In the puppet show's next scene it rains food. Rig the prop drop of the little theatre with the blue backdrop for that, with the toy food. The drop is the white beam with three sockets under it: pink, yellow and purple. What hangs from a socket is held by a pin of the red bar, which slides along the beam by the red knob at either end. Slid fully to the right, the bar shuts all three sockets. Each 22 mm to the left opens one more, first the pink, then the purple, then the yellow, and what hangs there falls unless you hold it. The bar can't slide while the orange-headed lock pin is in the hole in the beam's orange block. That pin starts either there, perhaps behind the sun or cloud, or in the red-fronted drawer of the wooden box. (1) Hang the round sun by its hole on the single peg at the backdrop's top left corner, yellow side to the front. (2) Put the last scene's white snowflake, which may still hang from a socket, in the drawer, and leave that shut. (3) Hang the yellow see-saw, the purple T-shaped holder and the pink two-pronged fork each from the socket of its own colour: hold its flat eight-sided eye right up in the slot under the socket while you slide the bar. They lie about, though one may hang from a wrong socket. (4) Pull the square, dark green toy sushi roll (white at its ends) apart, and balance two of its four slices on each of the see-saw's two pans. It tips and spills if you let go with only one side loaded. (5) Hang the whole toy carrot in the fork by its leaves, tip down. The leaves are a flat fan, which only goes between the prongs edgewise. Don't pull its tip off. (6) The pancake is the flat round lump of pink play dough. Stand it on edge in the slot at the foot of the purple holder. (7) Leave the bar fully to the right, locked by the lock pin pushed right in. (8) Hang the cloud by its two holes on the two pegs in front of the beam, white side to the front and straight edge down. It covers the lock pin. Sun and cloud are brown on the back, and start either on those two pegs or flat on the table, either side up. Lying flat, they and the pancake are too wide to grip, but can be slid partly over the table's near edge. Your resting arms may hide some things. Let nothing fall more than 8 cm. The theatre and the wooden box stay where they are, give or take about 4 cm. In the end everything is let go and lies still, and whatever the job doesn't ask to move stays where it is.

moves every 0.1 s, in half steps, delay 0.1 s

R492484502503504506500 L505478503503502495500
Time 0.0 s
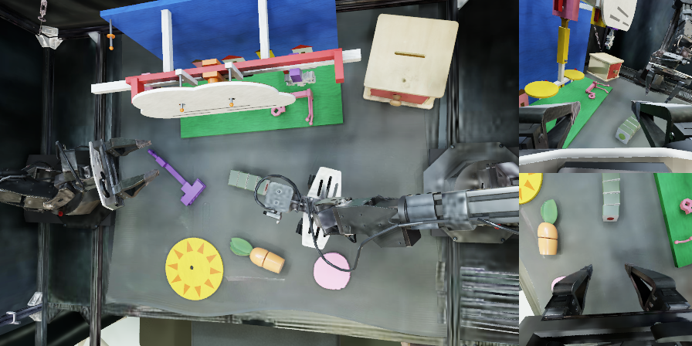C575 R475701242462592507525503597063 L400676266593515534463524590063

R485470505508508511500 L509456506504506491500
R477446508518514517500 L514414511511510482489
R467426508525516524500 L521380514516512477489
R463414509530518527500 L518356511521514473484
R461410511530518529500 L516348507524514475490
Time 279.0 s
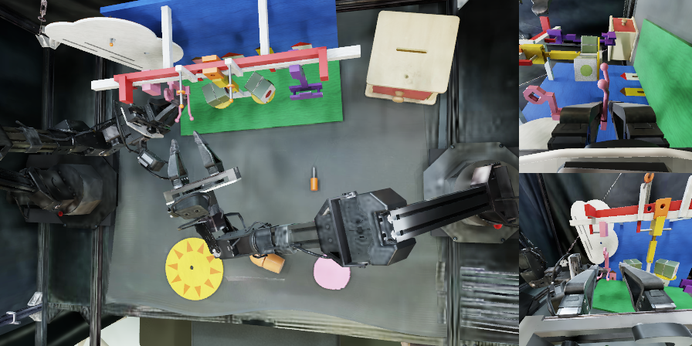C575 R420665275469484594595500531040 L412685301592503538502400505005

L509462504509504496497
L507466507507502495497
L507468507505500495497
L507466505
L507468505
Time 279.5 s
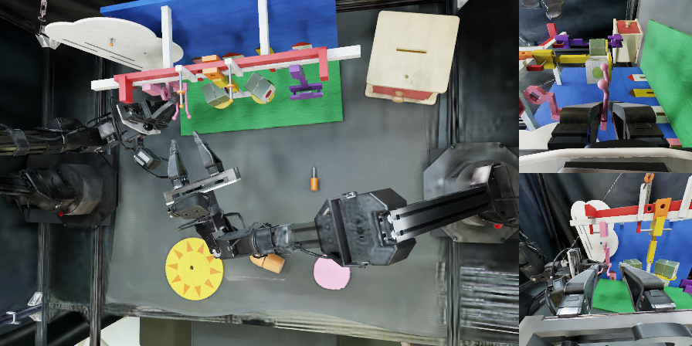C575 R420665275469484594595500531040 L413680301593502536502400500004

L505478503499502496497
L502490502498502498497
L502494502
L500492502
L502492502
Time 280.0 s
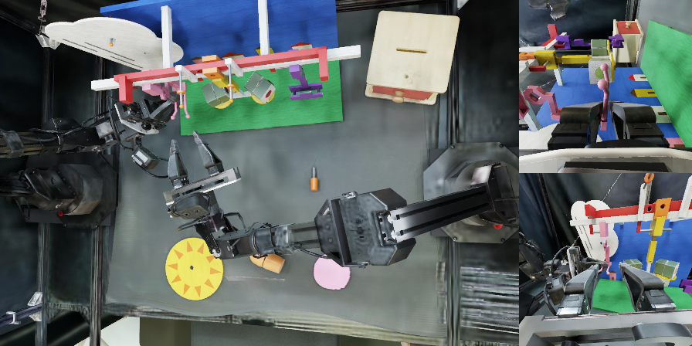C575 R420665275469484594595500531040 L413680301594503535503400500004

L502490502
L502492502
L502490502
L502490502
L502490502
L502490502
L502490502
L502492502
L502494502
L502494502
L502494502
L502494502
L502496502
L502496502
L502496502
L502496502
L502496502
L502496502
L503482504501498496497
L503470504503496493497
L505466503503496493497
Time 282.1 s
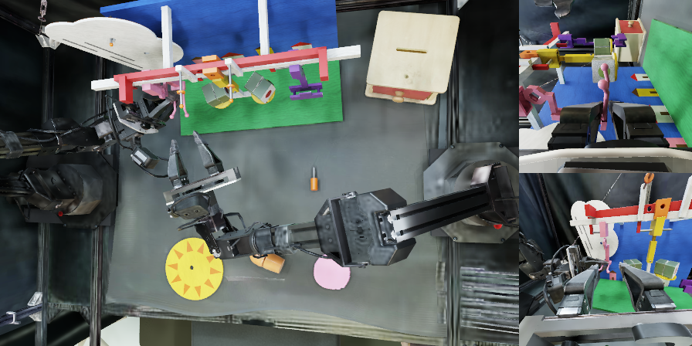C575 R420665275469484594595500531040 L413678302593501536501400500004

L506468501
L509478494
L507486493
L509488492
L509490492
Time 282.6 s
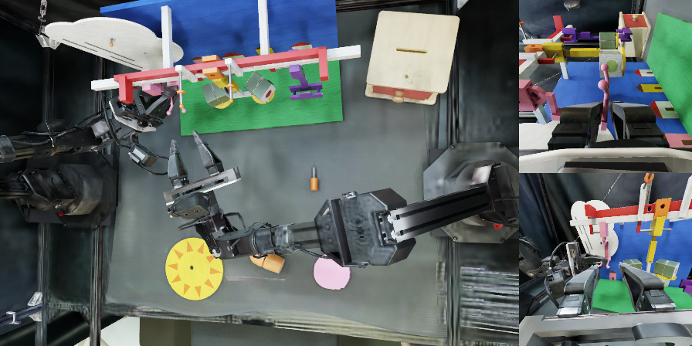C575 R420665275469484594595500531040 L412676303592501539501400501004

L509488492
L509488492
L509488492
L509488492
L509490492
L509490492
L509490492
L509488492
L509488492
L509490492
L509490492
L509490492
L509478492
L511468492
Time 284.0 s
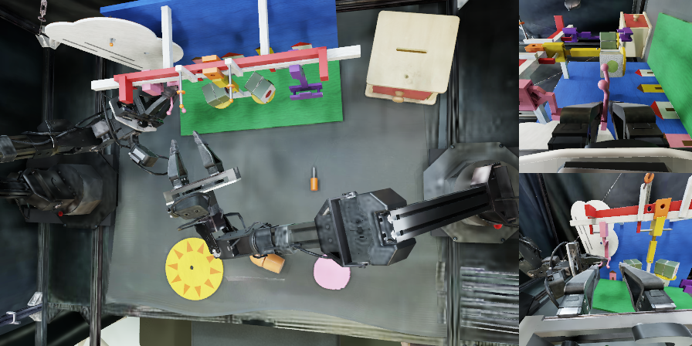C575 R420665275469484594595500531040 L412676303592501539500400501004

L512458490
L514452489504504497497
L512462490
L515456491
L513458493505504495497
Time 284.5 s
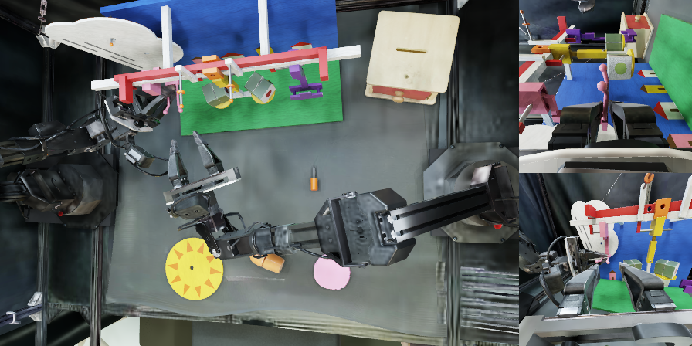C575 R420665275469484594595500531040 L412672302592503539502400503004

L513460493505504493497
L514464497506504491497
L514472497508504490497
L514476497508504490497
L512480498508504490497
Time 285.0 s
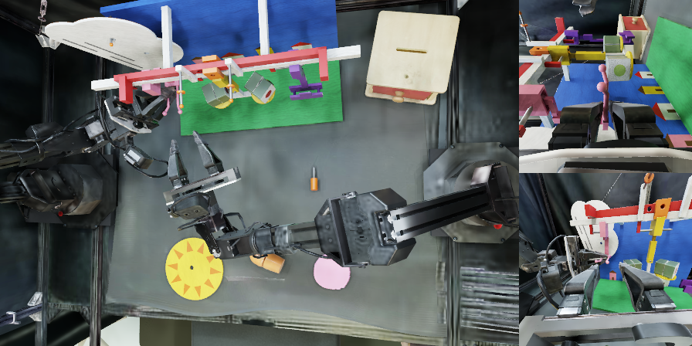C575 R420665275469484594595500531040 L413672302592505539504400504004

L512482498507504493497
L510480498507502493497
L510480500507502495497
L510480498507502495497
L510478498505502495497
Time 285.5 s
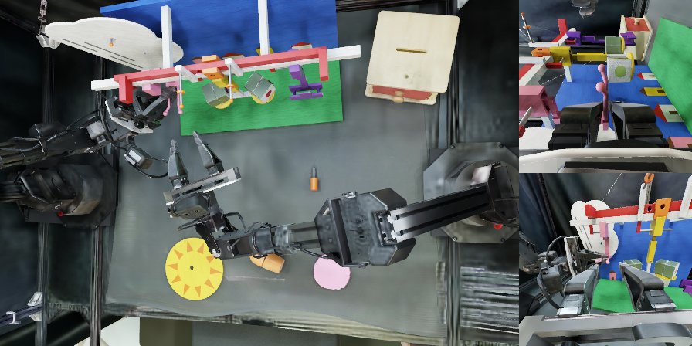C575 R420665275469484594595500531040 L413672302592503538502400503004

L510480498505502495497
L510480498505502495497
L510480498505502495497
L510480498505502495497
L510480498505502495497
L510480498505502495497
L510480498505502495497
L510480498505502495497
L510480498505502495497
L510480498505502495497
R515490503496502499500 L506486499505502495497
R530480508491504498500 L504492499504502497497
R554464514483506497500 L502496500502500500497
R568458515477508496500 L500500500
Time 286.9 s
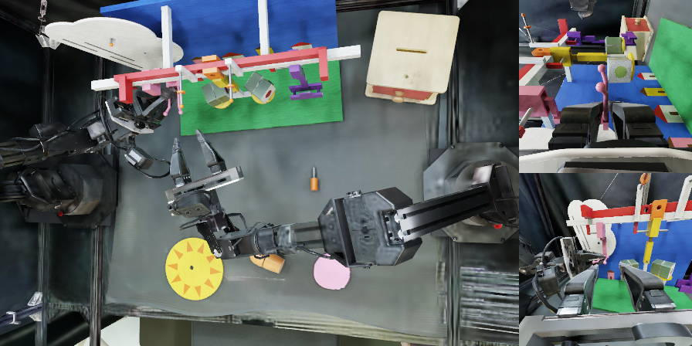C575 R424663277471489595596501529040 L413672301592503538502400503004

R566462514477508496500 L500502500500500500497
R566468516477508494500
R570470517476510492500
R575468518474510493500
R551480513483506495500
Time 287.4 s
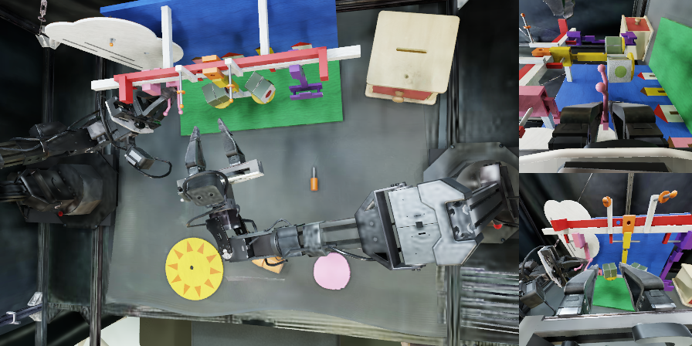C575 R439654280477507597597502523040 L413672302592502538502400503004

R553484512481506496500
R562484517478508492500
R575472520474510493500
R552484516483508495500
R554486514483510495495
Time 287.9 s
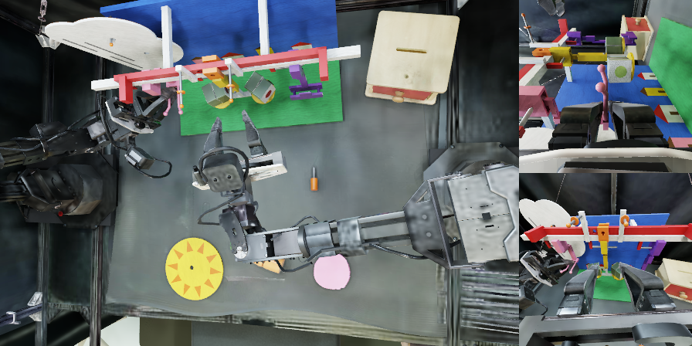C575 R450648282481521596598502519040 L413672301592502538501400503004

R561484513478510492495
R576474514474510491500
R551484513482508493500
R551486511485508495500
R558484507482508493500
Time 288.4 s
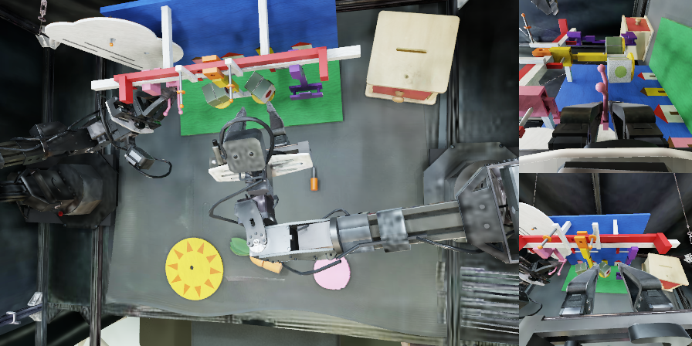C575 R462642283487536592599502514036 L413672301592502538501400503004

R573474506478508494500
R577476508478508494500
R577478510478508492500
R575482508478508492500
R574490516476508492500
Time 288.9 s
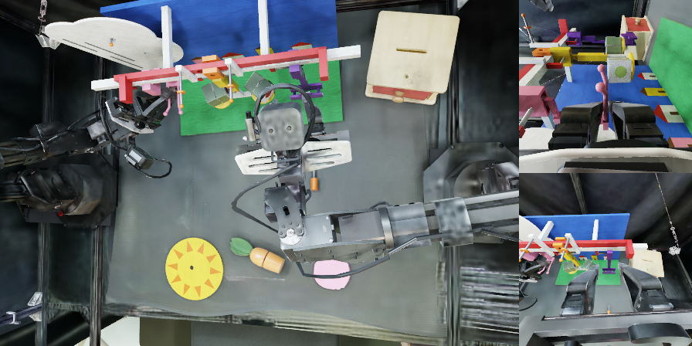C575 R479634284492552585600501509036 L413672301592502538501400503004

R574500523472508491500
R547508520480506492500
R525522526484506493500
R512534530486502492500
R505540538491502494500
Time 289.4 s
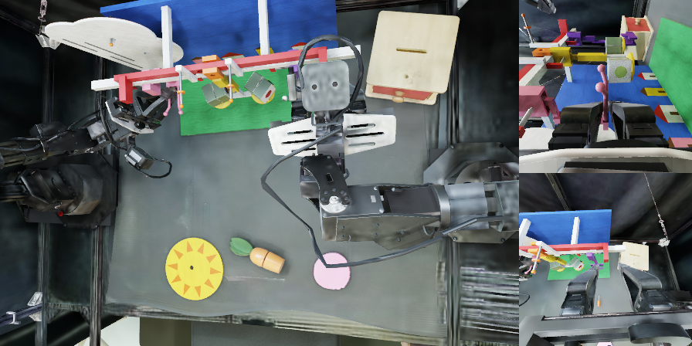C575 R490633288495563577600500506036 L413672301592502538501400503004

R499540537495502495500
R494538530
R492532522
R494528520
R493526518
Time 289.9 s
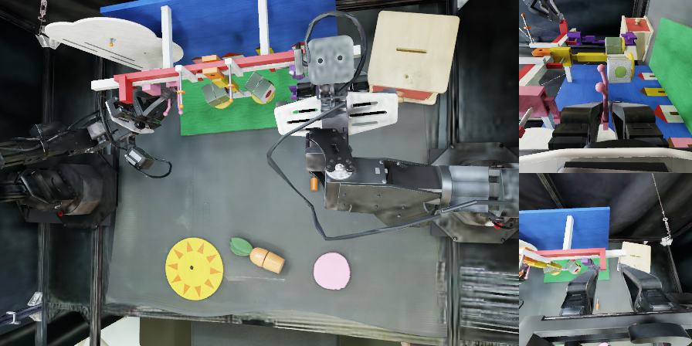C575 R491637293495566575600501505036 L413672301592502538501400503004

R493528518
R493528516
R492518512499500496500
R493510507500502498500
R493506505
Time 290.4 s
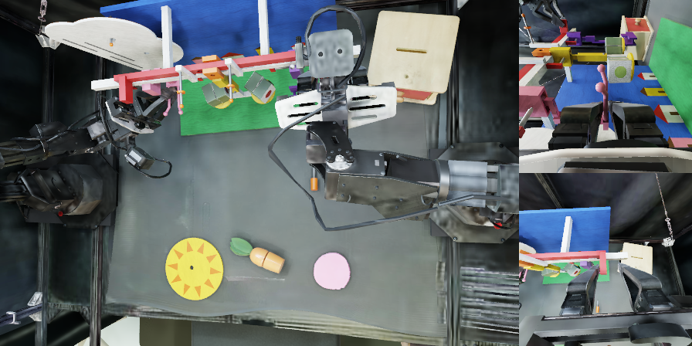C575 R491639296495565575600501506036 L413672301592502538501400503004

R493506505
R493508505
R493508505
R493508505
R493506505
R493506505
R493506503
R493506503
R494506503
R494508503
R494508503
R494508503
R494506503
R494508503500500498465
R494506503500500498465
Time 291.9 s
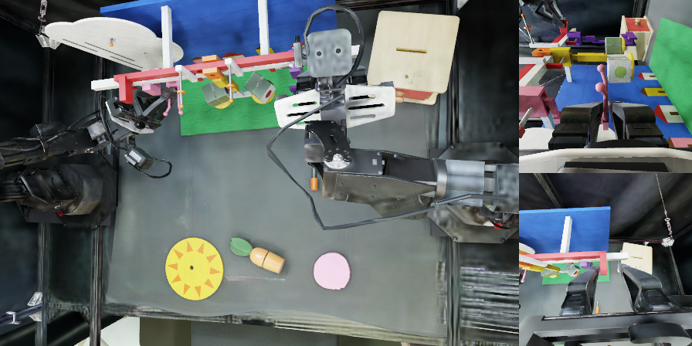C575 R491639296496566575600500505029 L413672301592502538501400503004

R496504503500500498478
R498504502500502498489
R498504502500502498489
R498504502500502498489
R507504503
R515506503
R525506503
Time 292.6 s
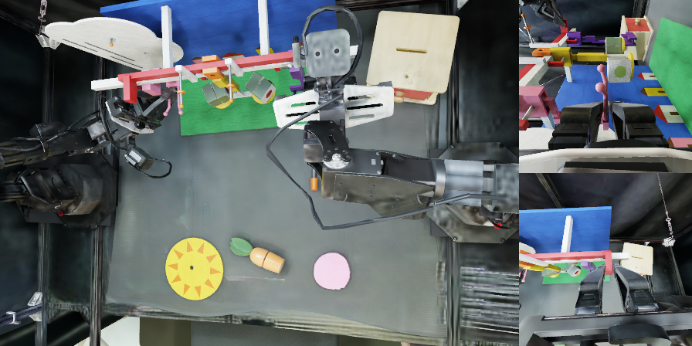C575 R490639296495566575600501506012 L413672301592502538501400503004

R529504505
R523504504
R521504504
R521504504
R521504504
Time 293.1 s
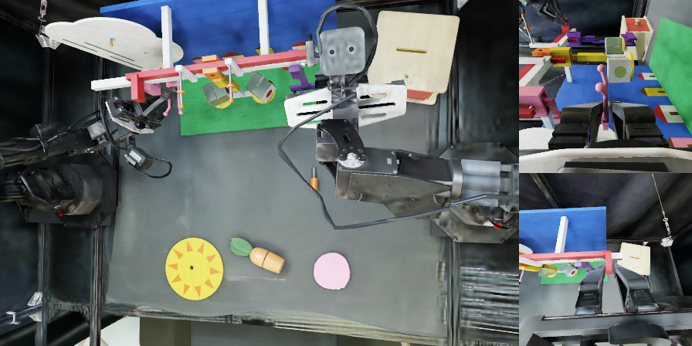C575 R494639296494565575600502506012 L413672301592502538501400503004

R519504502
R519504502
R515504503
R509504502
R503504504
R502504502
R502504502
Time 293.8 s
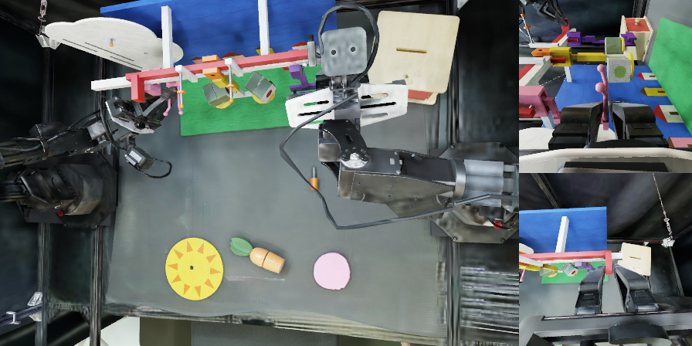C575 R494639296494565575600502506012 L413672301592502538502400503004

R501504504
R503504504
R503504504
R503504504
R503504504
R503504504
R503504504
R503504504
R502502502
R502502502
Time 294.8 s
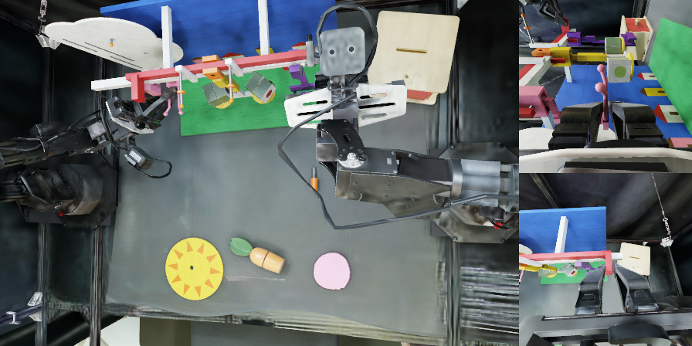C575 R494639296495566575600501506012 L413672301592502538502400503004

R502502502
R502502502
R502502502500500500523 L500506500
R502504502500500500523 L500514498
R500502502500500500519 L500512498500500500538
R496504499 L498508498500500500538
R495502497 L498506498500500500528
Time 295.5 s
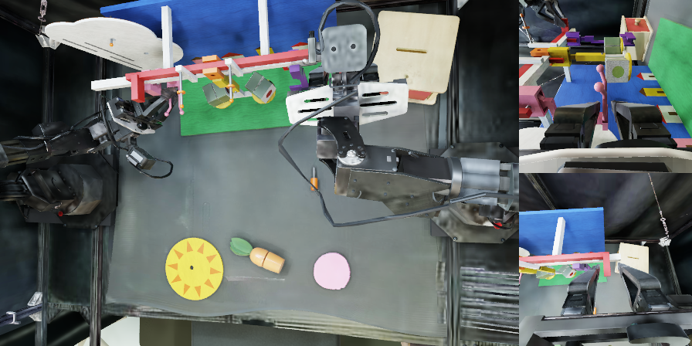C575 R495639297497566575600500504034 L413673301592502538501400503022

R495502497 L498502500500500500509
R495502497 L498504500
R495502497 L498504500
R495502497 L498504500
R496488480 L498504500
R496474466 L498504500
R492472447 L485500495
